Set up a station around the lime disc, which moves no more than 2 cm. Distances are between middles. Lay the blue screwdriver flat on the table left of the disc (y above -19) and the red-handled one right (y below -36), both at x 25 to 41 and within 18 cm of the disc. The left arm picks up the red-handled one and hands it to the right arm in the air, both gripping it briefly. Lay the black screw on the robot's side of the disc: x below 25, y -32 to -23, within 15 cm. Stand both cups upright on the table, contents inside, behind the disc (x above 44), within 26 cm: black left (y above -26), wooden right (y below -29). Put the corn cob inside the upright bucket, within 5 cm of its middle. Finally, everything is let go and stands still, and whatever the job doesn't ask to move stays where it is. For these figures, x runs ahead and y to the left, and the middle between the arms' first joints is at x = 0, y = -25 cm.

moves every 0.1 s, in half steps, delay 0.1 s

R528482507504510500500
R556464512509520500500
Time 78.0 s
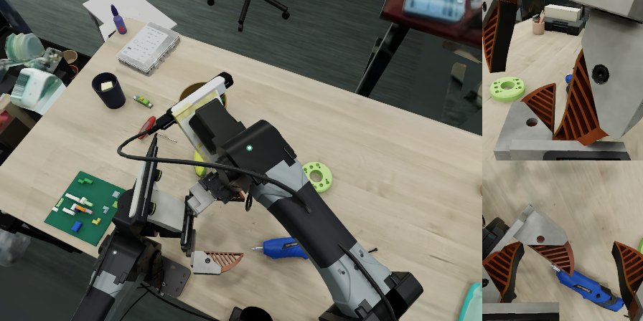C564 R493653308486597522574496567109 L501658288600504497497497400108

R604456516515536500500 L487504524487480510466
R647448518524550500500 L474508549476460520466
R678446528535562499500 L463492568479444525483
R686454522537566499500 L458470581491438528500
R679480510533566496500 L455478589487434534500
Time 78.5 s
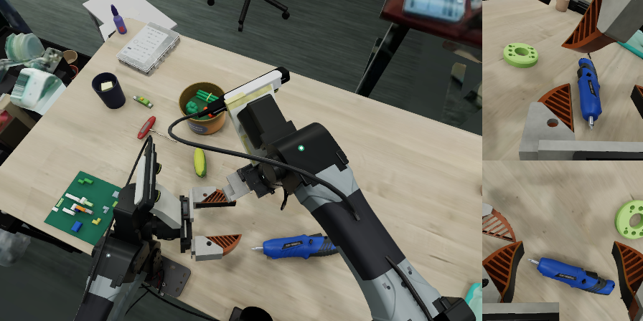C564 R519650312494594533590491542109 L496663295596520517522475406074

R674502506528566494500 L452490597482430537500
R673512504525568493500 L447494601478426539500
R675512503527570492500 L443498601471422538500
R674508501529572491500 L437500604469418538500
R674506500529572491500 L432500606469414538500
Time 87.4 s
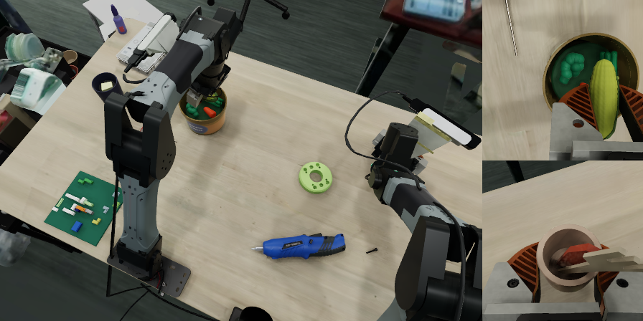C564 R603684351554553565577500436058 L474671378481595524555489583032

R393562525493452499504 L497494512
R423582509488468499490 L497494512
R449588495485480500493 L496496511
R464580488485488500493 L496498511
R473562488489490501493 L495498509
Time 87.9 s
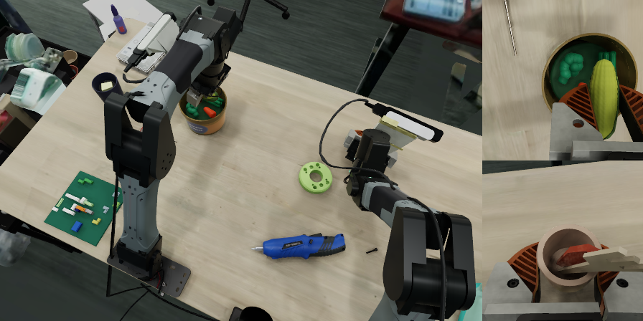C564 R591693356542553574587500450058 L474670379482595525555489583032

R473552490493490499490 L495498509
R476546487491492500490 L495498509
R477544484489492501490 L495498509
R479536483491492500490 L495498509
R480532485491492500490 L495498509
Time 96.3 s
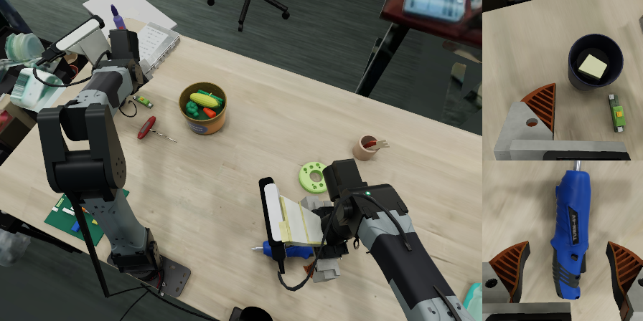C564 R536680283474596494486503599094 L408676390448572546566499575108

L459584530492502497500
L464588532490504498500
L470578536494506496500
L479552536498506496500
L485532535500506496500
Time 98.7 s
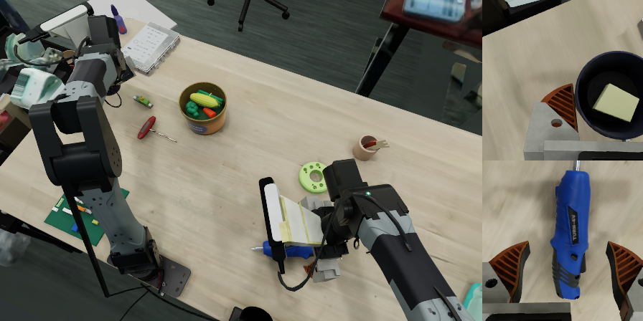C564 R536680283474596494486503599094 L408667393457576548578504563068

L673420493510546498500
L676448485507544497500
L672470472505540497500
L669484464503538497500
L666488463501538497500
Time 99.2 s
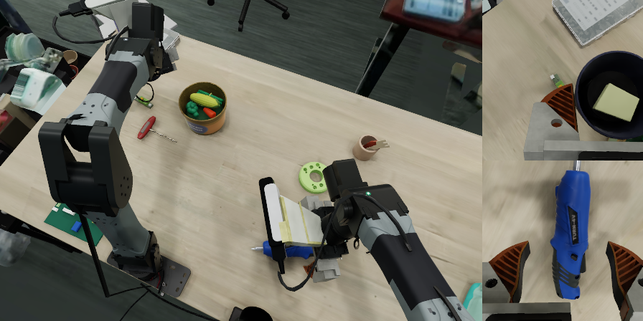C564 R536680283474596494486503599094 L444659392474575561593503536068

L664484464503536497500
L661482463505534496500
L661482462505532496500
L656482461503530497500
L656482466503530497500
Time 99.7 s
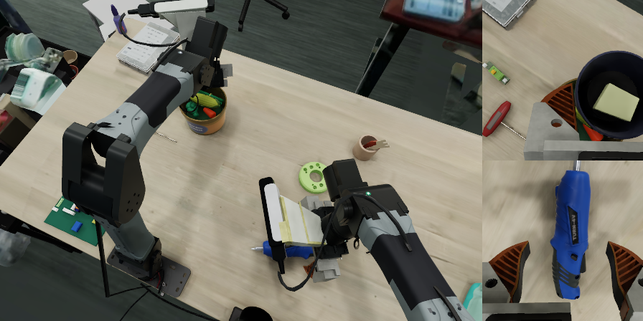C564 R536680283474596494486503599094 L479659385493575566600503508068

L657480474505530496500
L663482480505530496500
L664488480503532497500
L664490480503532497500
L662506479503532497500
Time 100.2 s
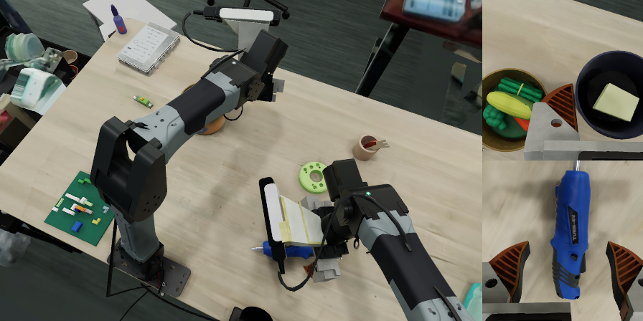C564 R536680283474596494486503599094 L512659380509575566599503483068

L660520475503534497500
L648554476501536497500
L638580479500540496500
L605608480499540498500
L578632478496540502500
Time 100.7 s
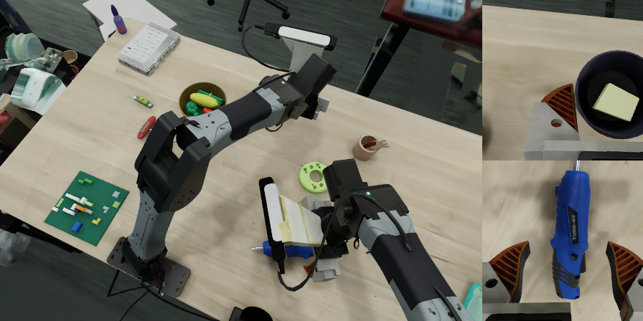C564 R536680283474596494486503599094 L542671377528571565592500461068

L538636474493532508500
L521626473491524509500
L513586476492516506500
L514554483495510503500
L513538485496506500500
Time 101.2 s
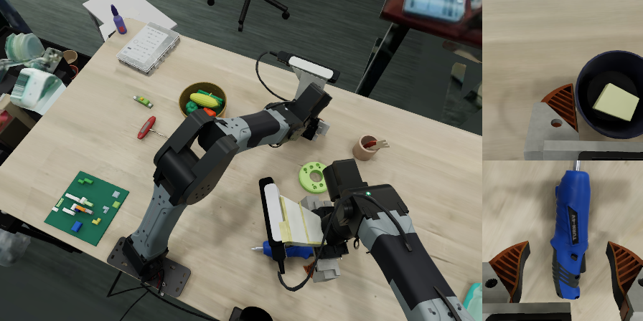C564 R536680283474596494486503599094 L545691376533573560587502450068

L513538485496506500500
L510538482495506503500
L508532483495506503500
L508524483496504502500
L510518484496504500500
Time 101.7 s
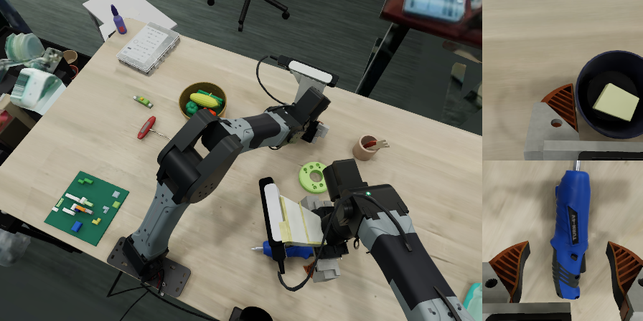C564 R536680283474596494486503599094 L545694376533573560587502450068

L510518484496504500500
L509516485496504500500
L509516485496504500500
L510518484496504500500
L509518485496504500500
L510518484496504500500
L508518483496504500500
L508518483496504500500
L508518483496504502500
L510516484496504500500
L510514484496504500500
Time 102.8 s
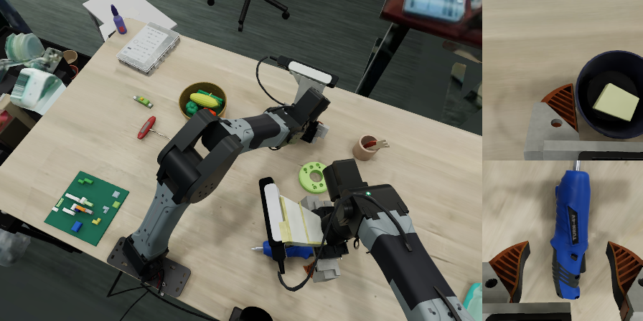C564 R536680283474596494486503599094 L545694376533573560587502450068

L509514485496504500500
L510514484496504500500
L510514484496504500500
L510514484496504500500
L510514484496504500500
L510514484496504500500
L508514488
L505512491
L505512491
L505512491
R496522502 L502506495498502501540
R492546506 L500498500500500500540
R491572495496504500500 L498498501500500500522
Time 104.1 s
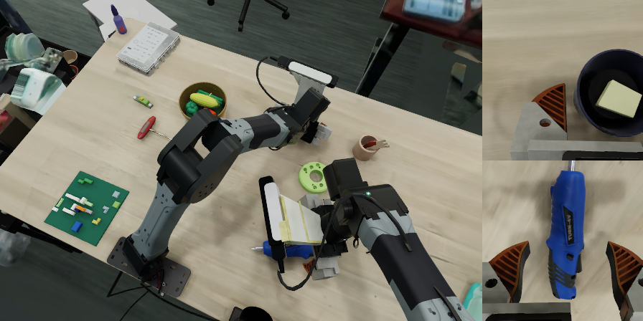C564 R535682286474596499486497599094 L546694375534573559586501450107

R490592483488504499500 L498496501
R490588474484504499500 L487472482
R491578471483502497500 L478446462500502500500
R494562472486502498500 L458404433500510500500
R494554477488500497500 L455350422503516497500
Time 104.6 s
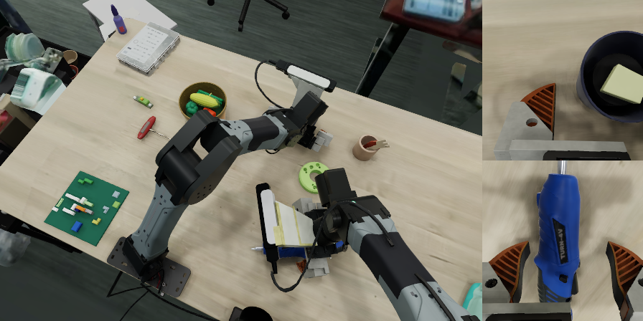C564 R534694287473596500487496599094 L541696369530578555586503448108

R497544475486500498460 L434324433506522493500
R499534474486500498460 L416334446505528496500
R499526478488500497460 L381382462500524500500
R500520480490500498460 L354422483499518503500
R501518482490500498460 L342454491496512502460
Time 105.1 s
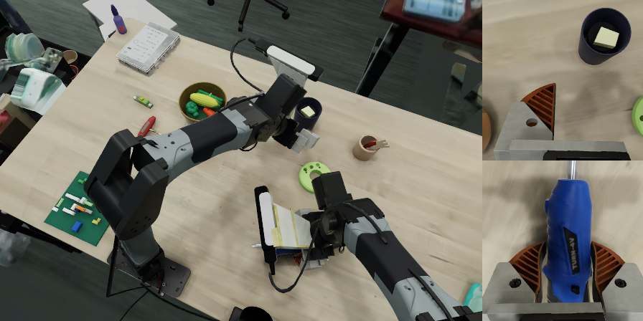C564 R533696286473596499488498599055 L521669359537578550579502439108

R501516482490500498460 L343464488498512501460
R499486489490500498460 L347468484501508497473
R496454495490500498490 L348472482502506495491
R488432527495526498490 L350476481504502494495
R479422569504552500490 L351480482504498494500
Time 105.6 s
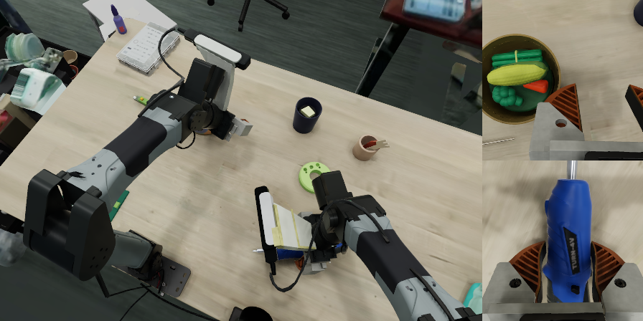C564 R534691284474596493490504599055 L485666359534580549582500443060

R475436584504574498490 L353484482506494493500
R477454583497586499490 L356486483507492492500
R477476583493592499490 L357492480512490492500
R479492584490596498490 L359494481514488492500
R478498591493598499490 L362504482516488492500
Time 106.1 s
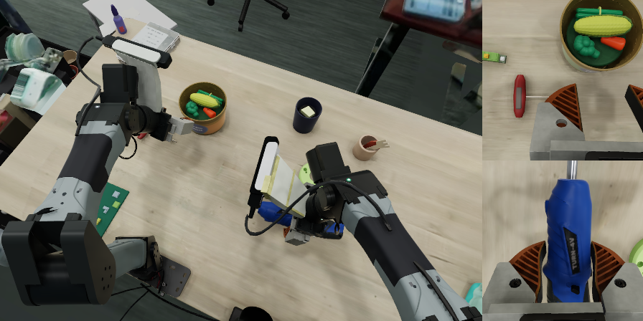C564 R528681301475596508537501593055 L449666357528578556591497458060

R477500599497598499490 L364508487519488493500
R478502600497600499490 L387540499522498494500
R480506600499600498490 L407570512522508496500
R480512600499600498490 L461594516514520496500
R482516601500600496490 L503590516511526495500
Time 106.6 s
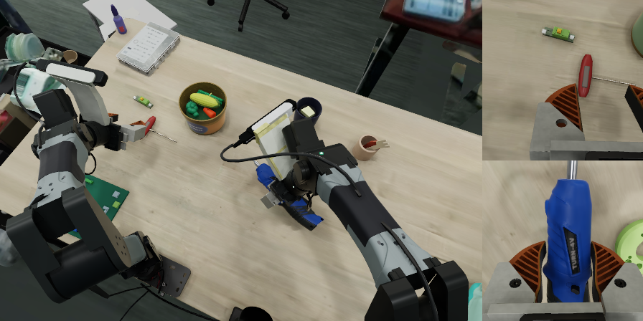C564 R523683318484597518582503558055 L422678359523571567595500468060

R484522600500600496490 L523546512509524496500
R486530594502600495490 L519514502506516495500
R490544584502596495490 L513492500507510497500
R493554576502594495490 L509488500506506499500
R497556556503566492490 L506490499505504497500
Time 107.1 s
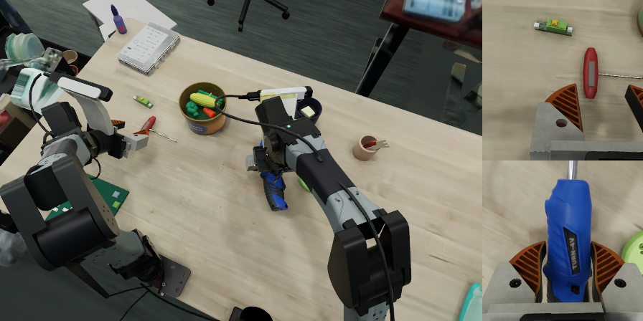C564 R517690336496598522600503504055 L424685361530569566592499460060

R501552541503542492490 L506490499505504497500
R504538529506522493490 L506490499505504497500
R502528528508512494490 L506492499504504498500
R504536518505508491490 L504492500
R508544512499506489490 L504492500
